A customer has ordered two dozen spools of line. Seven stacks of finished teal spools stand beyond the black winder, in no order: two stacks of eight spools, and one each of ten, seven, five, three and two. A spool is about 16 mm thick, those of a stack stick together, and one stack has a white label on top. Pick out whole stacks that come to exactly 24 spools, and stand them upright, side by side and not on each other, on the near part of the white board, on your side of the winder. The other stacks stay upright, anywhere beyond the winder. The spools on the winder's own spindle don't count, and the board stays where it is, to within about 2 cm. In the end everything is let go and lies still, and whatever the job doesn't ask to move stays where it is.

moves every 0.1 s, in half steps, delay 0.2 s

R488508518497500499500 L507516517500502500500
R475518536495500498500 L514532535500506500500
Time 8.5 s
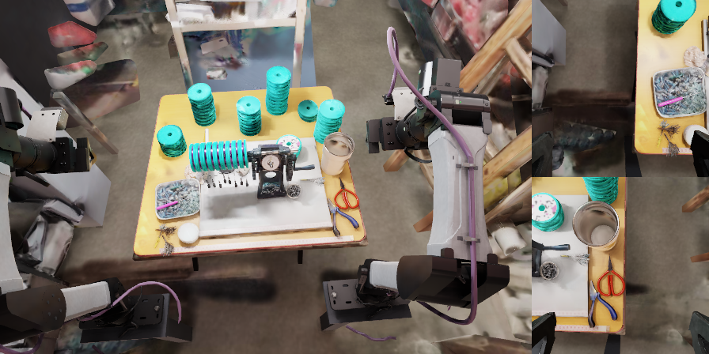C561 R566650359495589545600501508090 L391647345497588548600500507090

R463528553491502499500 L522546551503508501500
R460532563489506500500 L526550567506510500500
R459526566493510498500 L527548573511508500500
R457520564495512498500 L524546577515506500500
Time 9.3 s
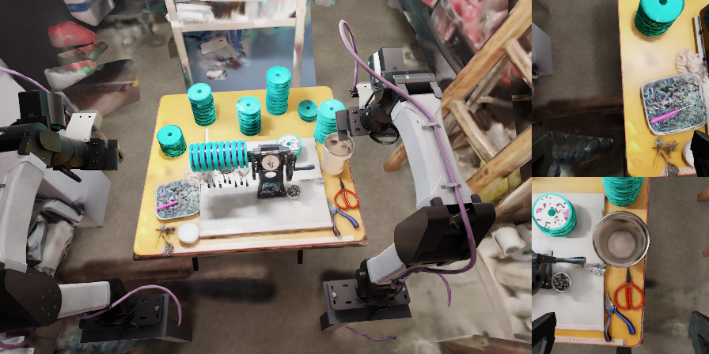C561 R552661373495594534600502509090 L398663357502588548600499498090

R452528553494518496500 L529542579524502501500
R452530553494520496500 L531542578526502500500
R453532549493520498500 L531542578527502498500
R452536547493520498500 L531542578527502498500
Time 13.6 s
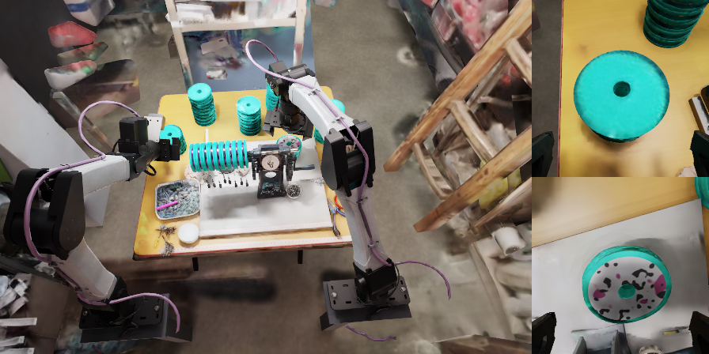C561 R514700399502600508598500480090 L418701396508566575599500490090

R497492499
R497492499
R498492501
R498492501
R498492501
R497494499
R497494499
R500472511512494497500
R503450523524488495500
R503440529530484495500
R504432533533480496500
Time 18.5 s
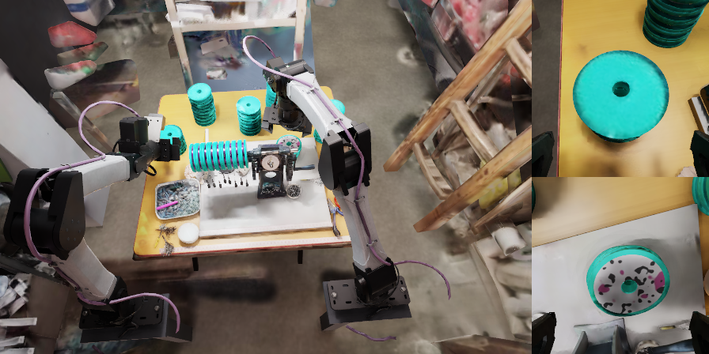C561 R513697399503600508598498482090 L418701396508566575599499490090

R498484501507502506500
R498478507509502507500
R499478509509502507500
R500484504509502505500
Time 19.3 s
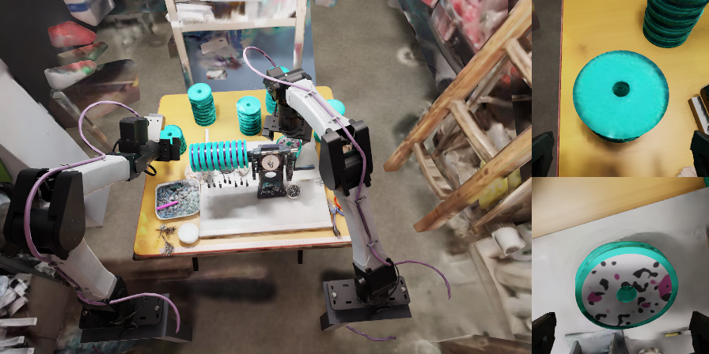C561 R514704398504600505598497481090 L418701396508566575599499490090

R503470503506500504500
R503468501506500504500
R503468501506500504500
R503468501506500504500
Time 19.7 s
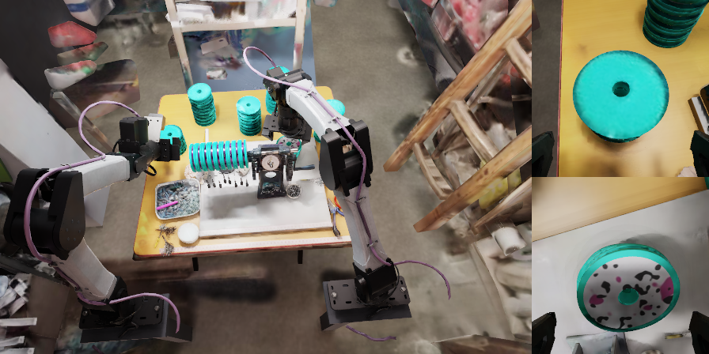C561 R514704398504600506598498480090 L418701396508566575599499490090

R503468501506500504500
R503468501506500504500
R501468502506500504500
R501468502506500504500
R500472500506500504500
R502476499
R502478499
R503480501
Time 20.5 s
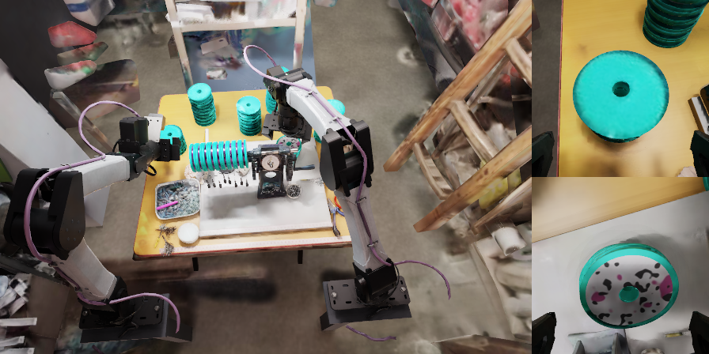C561 R514703398503600507598498480090 L418701396508566575599499490090

R501480502
R500480500
R500480500
R500480500
R503480501
R503480501
R501482502
R500486500
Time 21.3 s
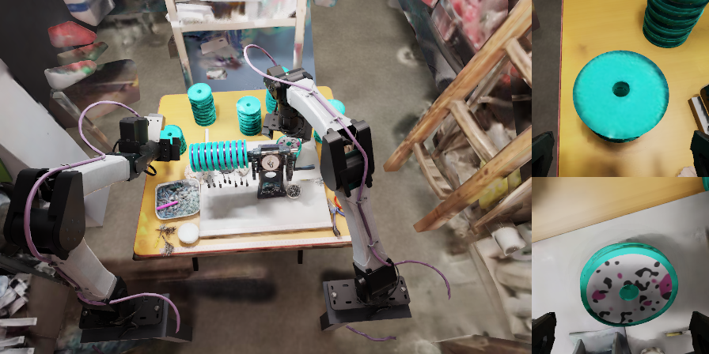C561 R513702398503600507598499480090 L418701396508566575599499490090

R500486500
R500486500
R500486500
R502486499
R502486499
R502486499
R500488500
R502488499
R500490500
R502492499
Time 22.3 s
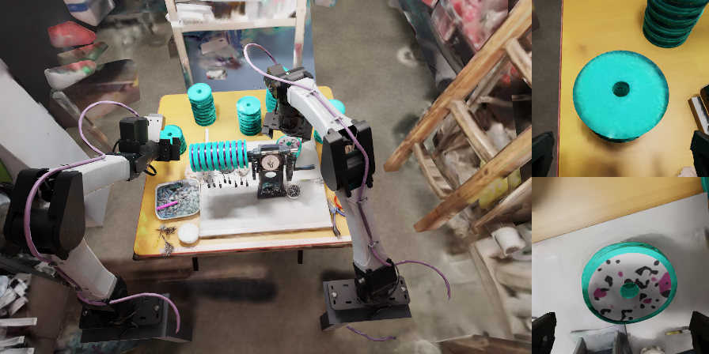C561 R513701398502600508598500480090 L418701396508566575599499490090

R500494500
R500494500
R500494500
R500494500
R500494500
R500494500
R500494500
R500494500
R500496500
R508524503497498497500 L498512516
R516552509494496496500 L497524531
R516556509494496496500 L495524532
R518566525495496498500 L496524534
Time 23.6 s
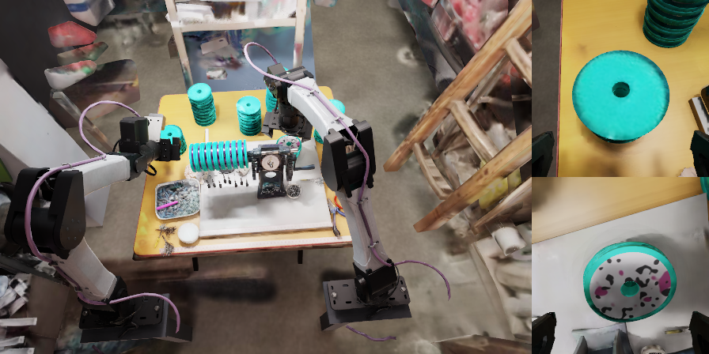C561 R513701398502600509598500480090 L418702397508567574599499490090

R517570543497496499500 L498518538
R515586533495496498500 L502516542
R511596517492496497500 L500518539
R498566501497498499500 L499516530
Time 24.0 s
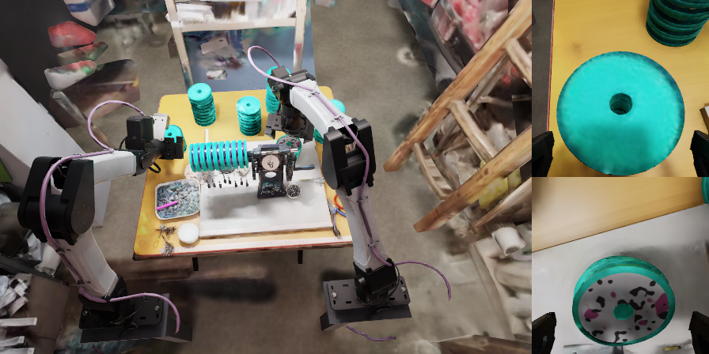C561 R516706401502600508598500481090 L418707402508568573599499490090

R484540493503498501500 L499514530
R486534491 L499514530
R489522494506500500500 L499514530
R489514494509500501500 L499508520
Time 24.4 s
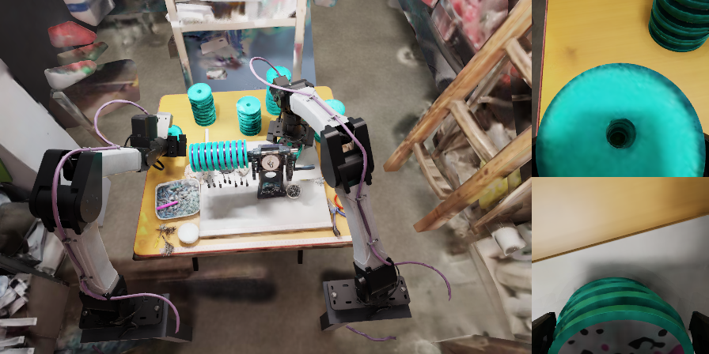C561 R517716401503600506598498481090 L419711406508567573599499490090

R491516493508500499500 L498502512
R495510498506500500500 L498498505
R496504506506502500500 L498496505
R497500510506502498464 L498496505502500499464
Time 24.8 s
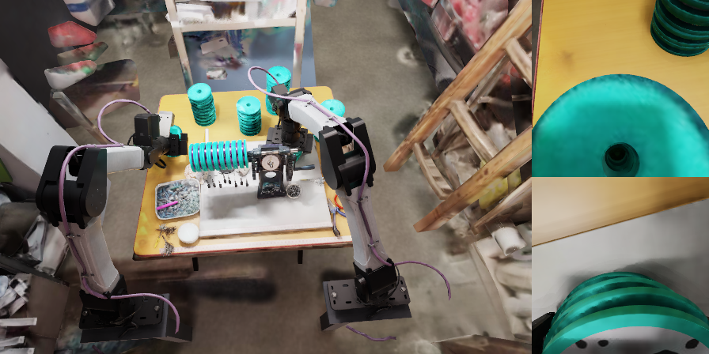C561 R516719398502600507598499482090 L419713409508567574599499490090

R498498507506502498464 L498498505502500499464
R500498504503502497467 L498498505500500500473
R501498504503500497467 L498498505502500499473
R501498504503500497467 L495498504500500500473
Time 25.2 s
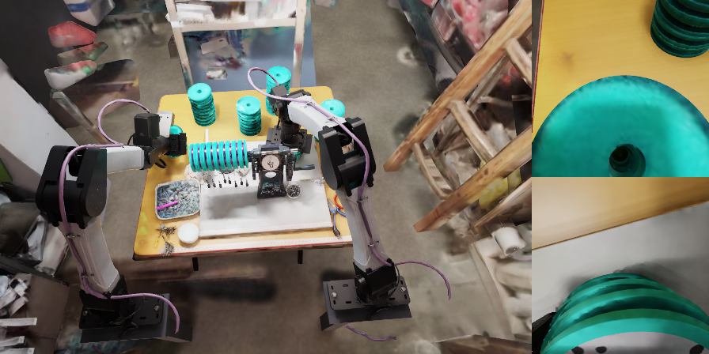C561 R515720399502600508598500481087 L419713409508567574599499490081

R510474509 L496466495502502499490
R520450513504496494490 L496436489502506499490
R523428519506494493490 L496426467502506499490
R520416522508492493490 L494420453502508499490
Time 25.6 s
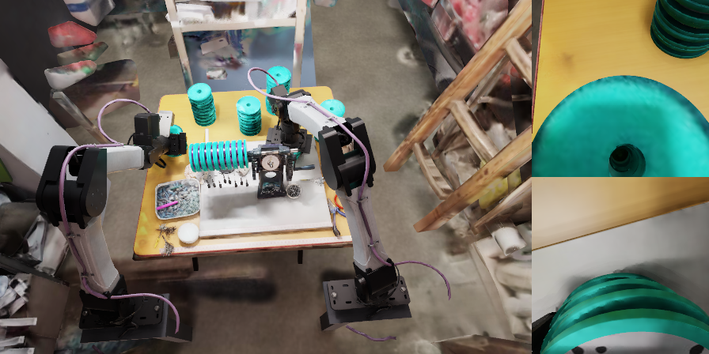C561 R515719399502600508598500481087 L419712409508567574599499490081

R520430518506492493490 L493438455502506499490
R524440512506492493490 L491462450498508501490
R524450508503490492490 L491478445494508500490
R523454508503490492490 L491482445494508500490
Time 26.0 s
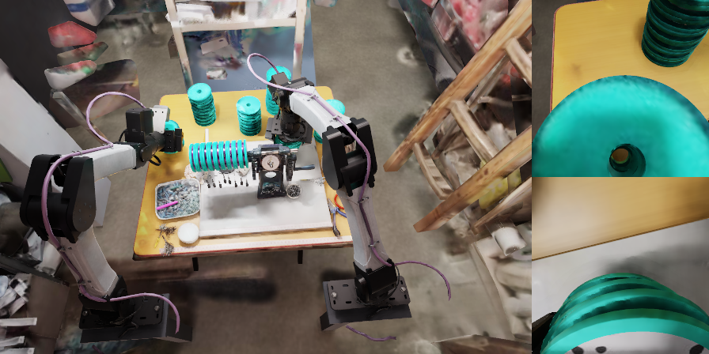C561 R515709402501599512599500484087 L419702405510565575599499488081

R520456512504492494490 L494474457498506501490
R519464510504494494490 L494474468
R517476506502496495490 L494482474
R513486506 L496490484
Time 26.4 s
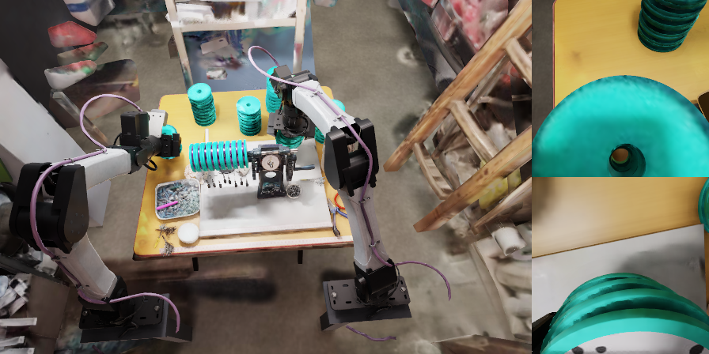C561 R517704403502599513599500488087 L419700399511567573599499486081

R507492506502500499490 L500492494502502499490
R503498507503502501490 L501492502
R503498507 L501492502
R503498507 L501492502
R503498507 L501492502
R502498506 L501492502
R502498506 L501492502
R504498505 L499492503
R504498505 L499492503
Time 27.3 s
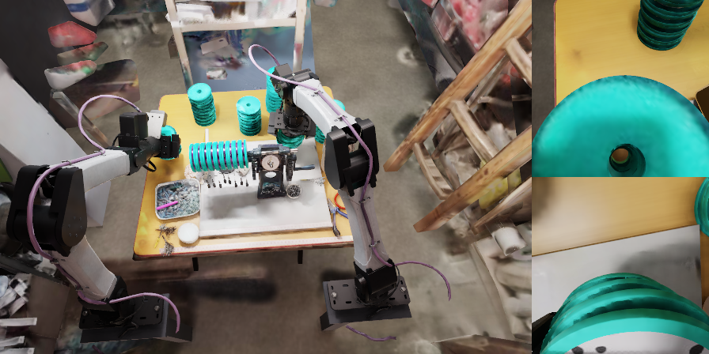C561 R517704403502599513599499488087 L419700398511567573599500486081

R504498505 L501492502
R504498505 L501492502
R504498505 L501492502
R504498505 L501492502
R503498503 L501492502
R501498504 L501492502
L501492502
L499492503
L499492503
L499492503
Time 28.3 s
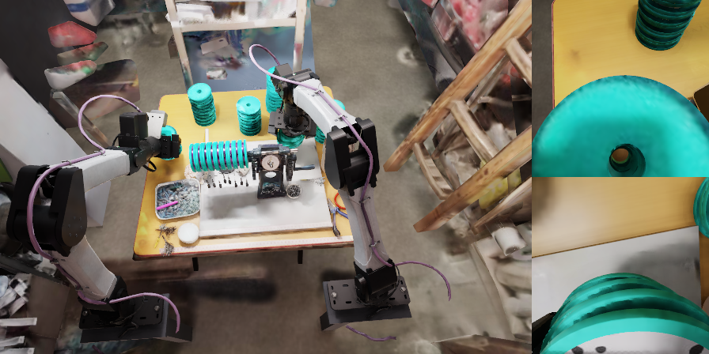C561 R517704403502599513599499488087 L419700398512567573599499485081

L499492503
L499492503
R508470503503494501490 L505482479507502502490
R516440502505486502490 L510470455509508501490
R514442503505486502490 L510472455509508501490
R517428500505482502490 L511484442503508501490
R517424493504476500490 L514500432496510501490
R515442490502478499490 L514516432492508501490
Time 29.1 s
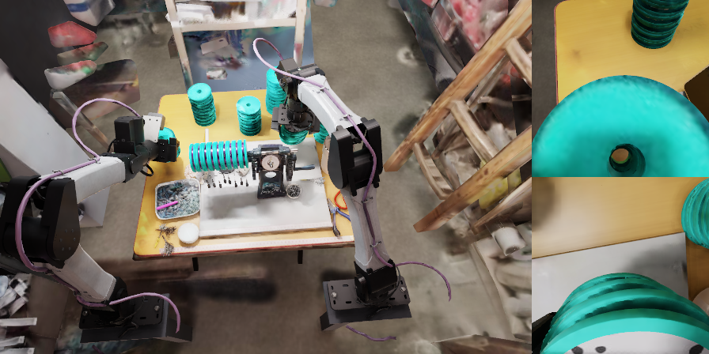C561 R519698404501599516600501490087 L419696393513565575599500483081

R521438483501474497490 L519514424492510501490
R529432480501472497490 L521514417492512501490
R538430470499466498490 L523518401492514501490
R544432459496462500490 L524516398492516501490
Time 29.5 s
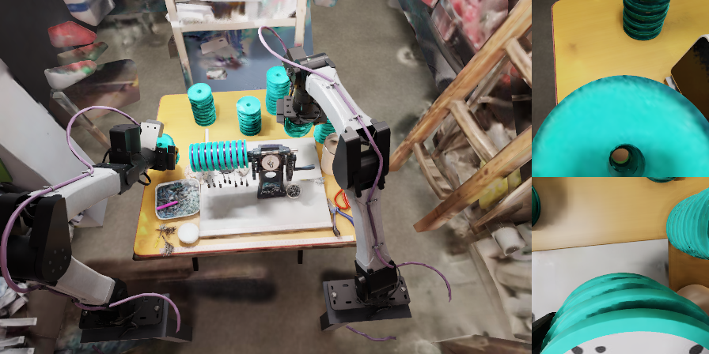C561 R522689404499598518600501499087 L420695384515564575598500480081

R547440445493460498490 L526520397492516501490
R546452437490456497490 L527522399490518502490
R541472424486454497490 L529528398490518502490
R538484416486452497490 L531530398490520502490
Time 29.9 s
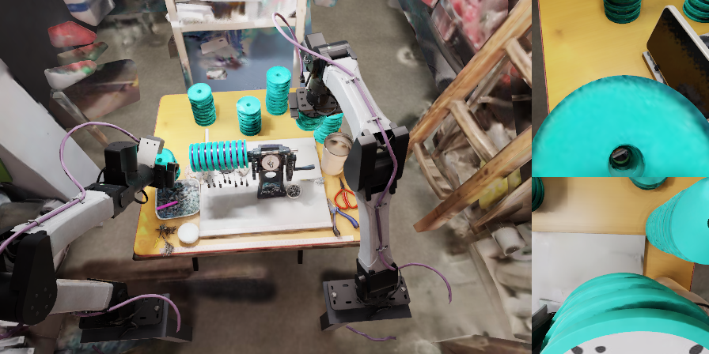C561 R530677400497598520599500513087 L423694370520564574596501473081

R529494415488452498490 L531534399488516503490
R520498419493452498490 L531536404488514503490
R501504420494450500490 L538538410488516503490
R489510418494448500490 L543542414486516503490
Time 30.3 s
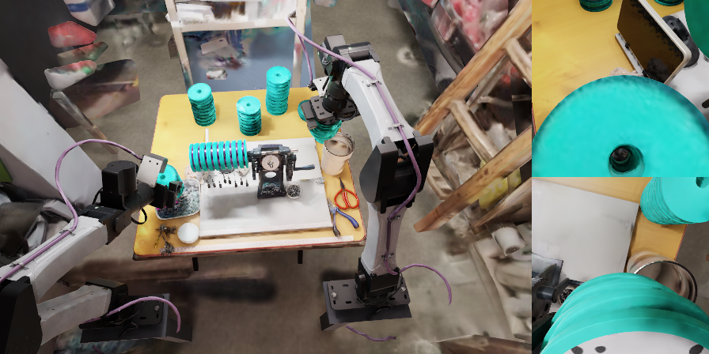C561 R538673388496599515595499531087 L428693357528563573593501464081

R481520419496450500490 L556536429488516503490
R480524417496452500490 L563530443492516501490
R473528420496456501490 L569528462492514501490
R469528426498458501490 L570528477493512503490
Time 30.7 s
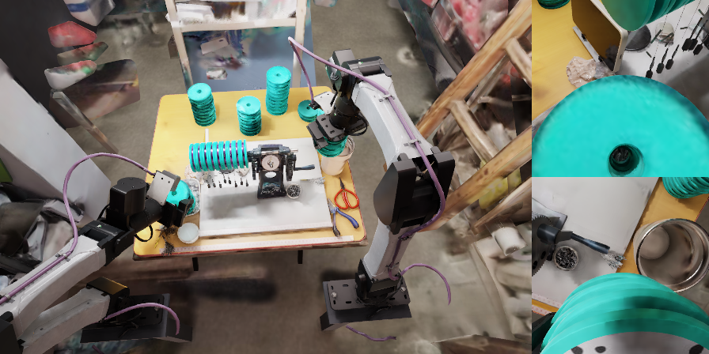C561 R539674374495599511587499550087 L438694346538562568587501451081

R472524451498468501490 L546524492494504502490
R468528452499468503490 L550516508498504501490
R466534447499468503490 L562506521503504497490
R459546434496464501490 L572516523503510497490
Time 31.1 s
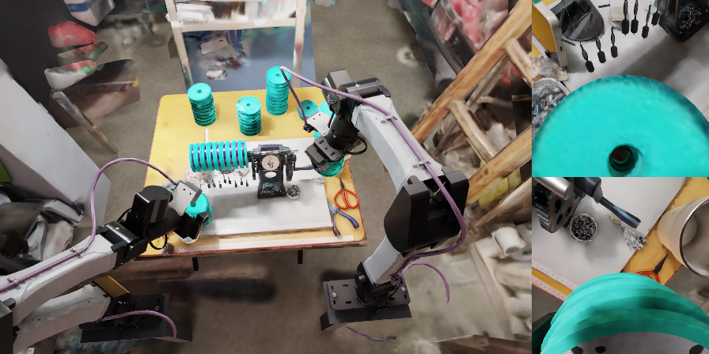C561 R536676363494599509577499564087 L449699340544566561581500441081

R451546431497462503490 L571528521505514496490
R447550441499464503490 L540538514503508497490
R446554444499466503490 L521546505501504497490
R444558451499470503490 L510536498
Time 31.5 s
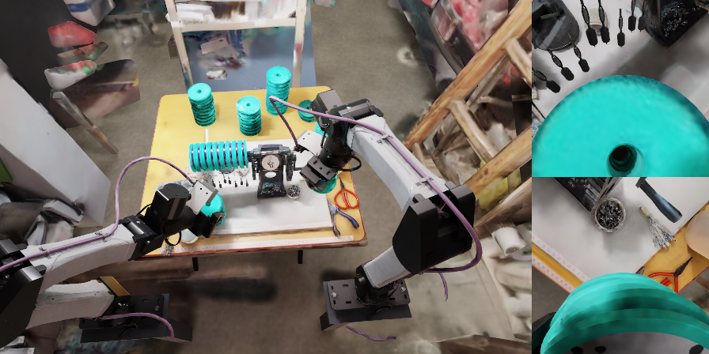C561 R531682353493599508566499575087 L458704343546568557577500437081

R442560456498474505490 L503540492
R444568466496476501490 L501530491
R444574473494478500490 L501520491
R454562482494484500490 L501514491
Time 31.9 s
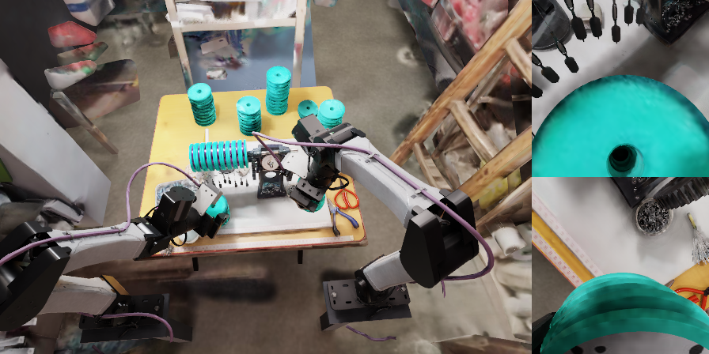C561 R523691344492599506554499584087 L460709344548566558577500436081

R454570488493484498490 L499516487
R452574493495482498490 L497520486
R445584498496478495490 L497522486
R446586504496478495490 L496522484
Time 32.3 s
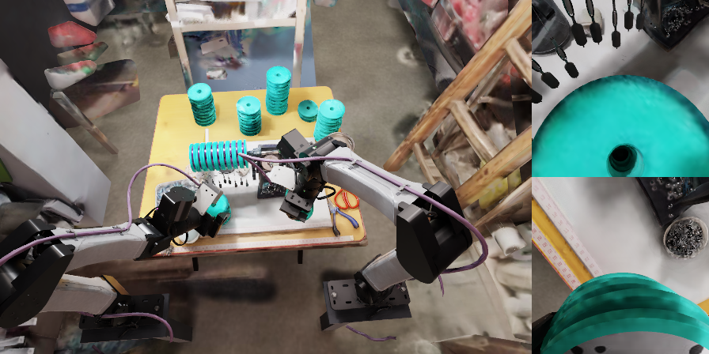C561 R515700342491599505545499590087 L461708345549565559577500436081

R464564506499484496490 L496522484495502504490
R473560508499486496490 L494524485495502504490
R480558508500488496490 L494524485495502504490
R484560502498488494490 L494524485495502504490
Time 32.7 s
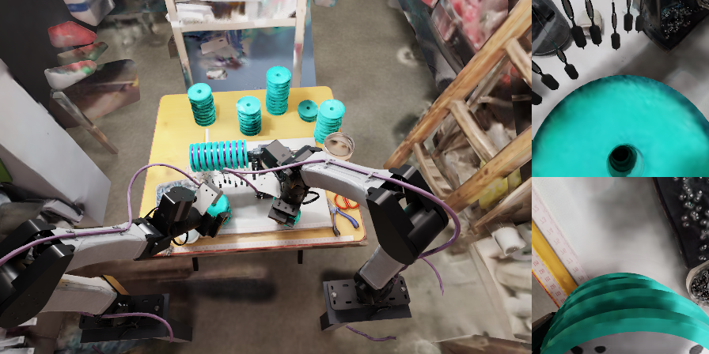C561 R509708343491600504539500592087 L461708345549564559577500436081

R490560497495490493490 L494524485495500504490
R495554493495490493490 L494524485493500505490
R499548492495492493490 L494524485493500505490
R502546488495492493490 L494524485493500505490
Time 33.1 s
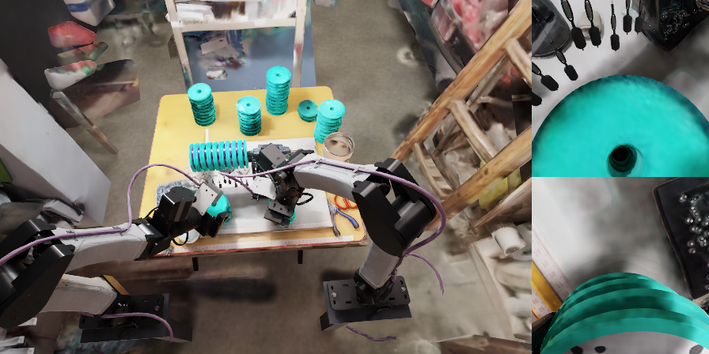C561 R506714345491599504537499593087 L461708345549564559577500436081

R504544488495494493490 L494524485493500505490
R506542487495494493490 L494524485493500505490
R506530487496496495490 L493522488493500505490
R504518490497498497490 L492520490493498505490
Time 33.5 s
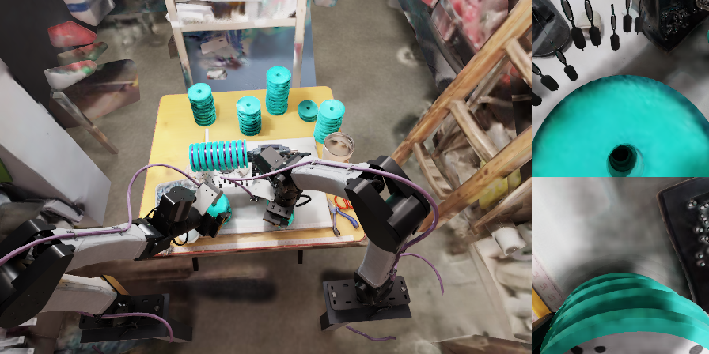C561 R505717345491599505536499593086 L461708345549564559577500436081

R503512490496500500490 L491512495494496502490
R504510490 L494510496494496502490
R504512490 L494510496494498502490
R504512488 L494510496494498502490
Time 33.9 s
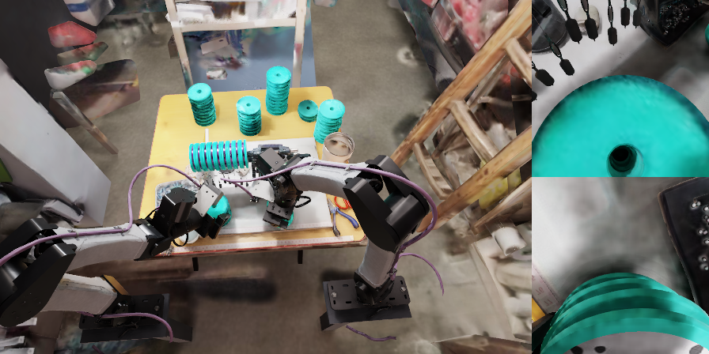C561 R505718345490599505536499593086 L461709344549565558576500436081

R504510488 L493510494494498502490
R504512488 L494510496495498504490
R504510488 L494510496495498504490
R504510488 L494510496494498502490
R504510488 L494508496
R504510488 L494508496
R504510488 L494508496
R502510488 L494508496
R501508491 L494508496
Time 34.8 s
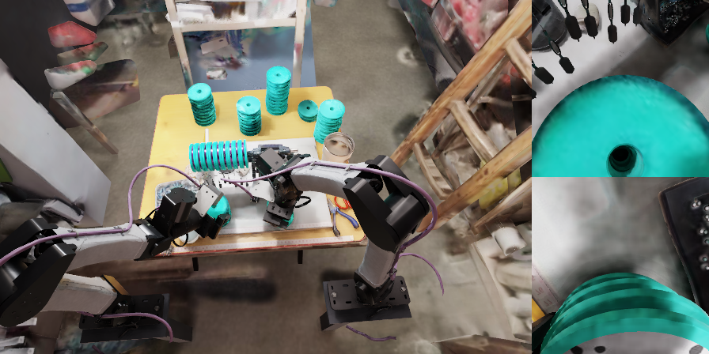C561 R505718345490599505536499593086 L461709344549565558576500436081

R502506495 L497508497
R502506495 L497506497
R500506496 L497506497
R500506496 L499506496
R500506496 L499506496
R500506496 L499506496
R500506496 L497506497
R500506496 L497506497
R500504496 L497506497
R500504496 L499506496
R500504496 L499506496
R501504497 L497506497
R501504497 L497506497
R501504497497500499514 L497504497499498503514
R500504496 L499506496499500503509
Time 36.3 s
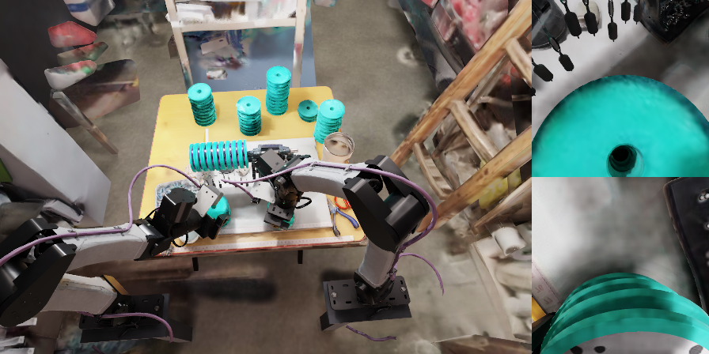C561 R506719345491599504536499593086 L460710344549566558577500436081

R500504496 L497506497497498503508
R501504497 L497504499
R501504497
R501504497
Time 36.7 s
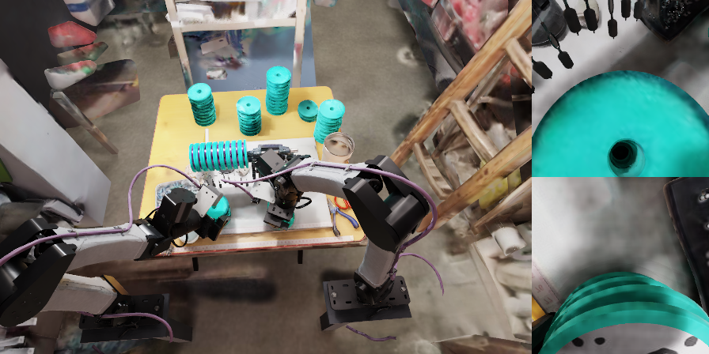C561 R506719345491599504536499593088 L460710343548567557577500436089

R501484497 L494482496
R503464497498498501500 L487464490
R505438496 L480444482
R502414499 L475432475
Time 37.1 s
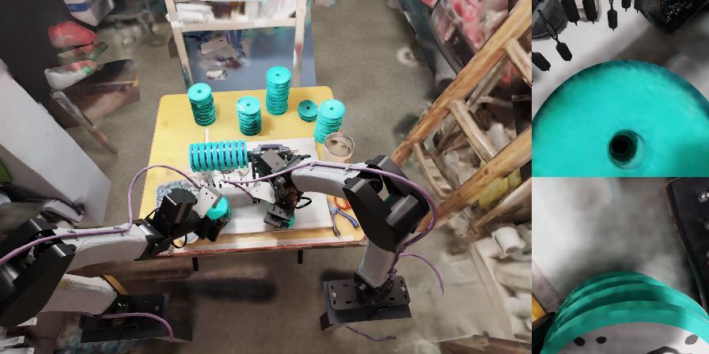C561 R506719344491600504536500593088 L459710342547568556577499436089

R514402497503506507500 L461442483498498501500
R530404490504514509500 L450456492495496504500
R554416489503524512500 L433472511492494507500
R561422497503530514500 L427480522491496510500
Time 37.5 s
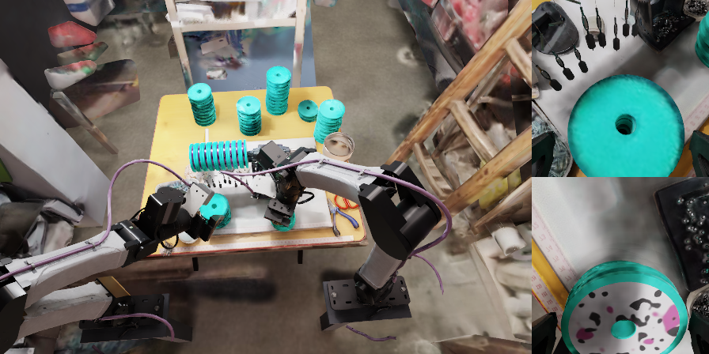C561 R507707344488599505537499593088 L455698340548565559578499438089

R565434511503534514500 L429482532493498509500
R562442521503536512500 L434482535492500507500
R541462516501526508500 L461486522496506506500
R536462527501526508500 L465486527495506504500
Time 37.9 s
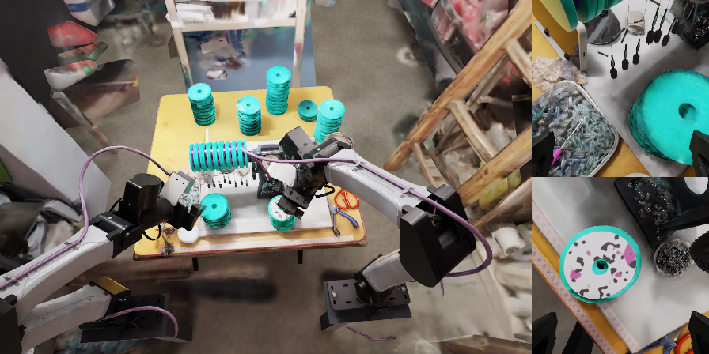C561 R516696346482598512550499586088 L443696345542568560583499444089

R536452542506526510500 L461486533497504503500
R543446560509534512500 L450478552497500503500
R545444570511534511500 L450474563499498503500
R539448573511534511500 L459474566499500503500
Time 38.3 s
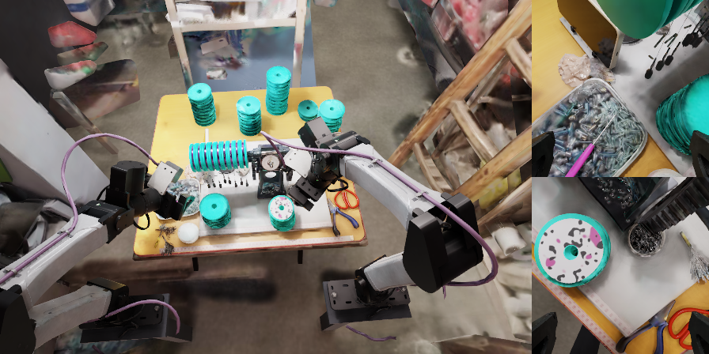C561 R524692350481597514563501578088 L435694351539571559585498447089

R539452577511532511500 L466476567501498502500
R524468555507524508500 L481484544
R525472557507524506500 L483484550501498502500
R528470566509526505500 L479482560501496502500
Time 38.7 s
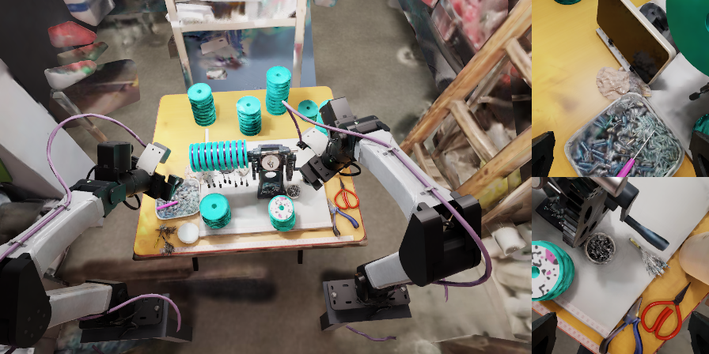C561 R531685361481595523576500565088 L428690362535572560587498451089

R524472560509522505500 L483482554
R526472567510526504500 L483482560503494501500
R527470573510528504500 L489482565503494501500
R535466594513534506500 L492480583503490501500
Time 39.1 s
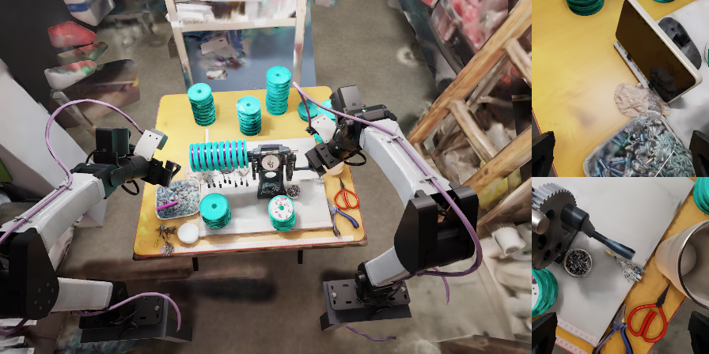C561 R536683368482595526582500557088 L425688370533572561589498454089

R538468601515536505500 L493480591503488501500
R536470602516536502500 L497482589503486501500
R534472603516536502500 L501484590503484501500
R534476607518538502500 L509488587502484499500
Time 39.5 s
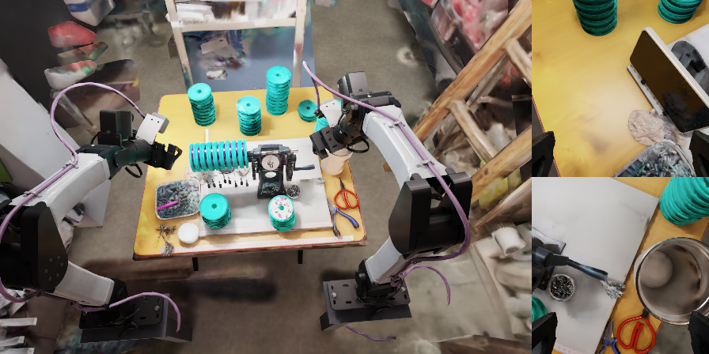C561 R540681380483594531590502544088 L425686383531572562590499457089

R536478608518538502500 L514490585502484499500
R534484609517538500500 L520492584502484499500
R533486610517538500500 L522494584502482499500
R529498605516534498500 L527496584503482501500
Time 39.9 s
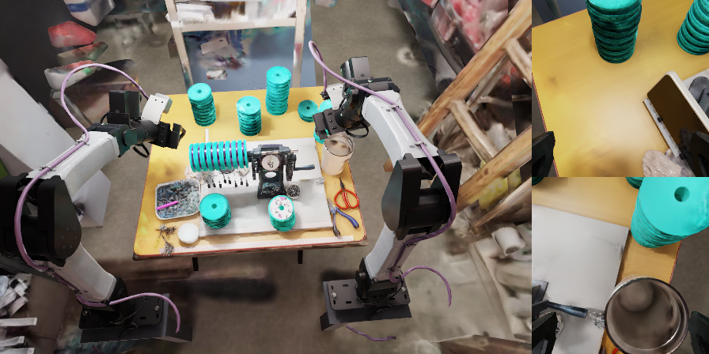C561 R544680393487592537596502529088 L427683398527570566593499464089

R526508599514530499500 L528500581503482501500
R522516584514524499500 L530504581503482501500
R520518567512518497500 L528508575503482501500
R517506549512514497500 L517510554500486500500
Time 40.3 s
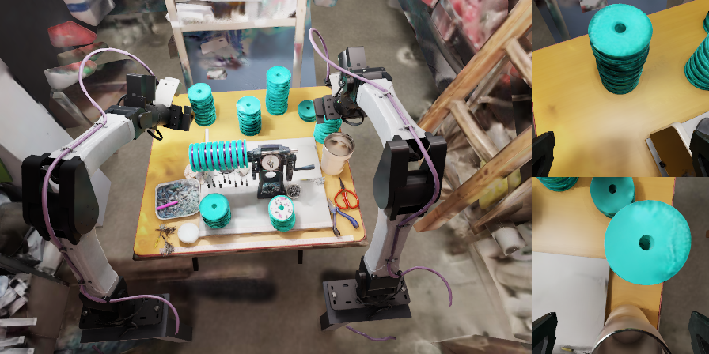C561 R546682406492591541599502517088 L432682411523569569595499470089

R514492540512510497500 L512514542500488500500
R513480533514508497500 L508514538501490502500
R512478530512506497500 L512514541503492501500
R511480528512506497500 L514514535501494502500
